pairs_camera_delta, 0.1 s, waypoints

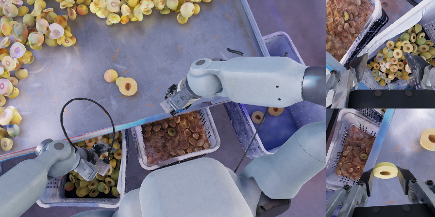R 26 -17 975, -29 21 93, -64 -77 -3, 42. L -218 185 1013, 25 15 96, -54 84 0, 66. Camera 1438, 0 -27 -96

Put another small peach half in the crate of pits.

R: position x=+30 y=+50 z=-15 rotation rx=+1.9 ry=+1.6 rz=-14.1 grip=-2 | L: position x=+8 y=-50 z=-46 rotation rx=-2.5 ry=-0.1 rz=-5.7 grip=+1
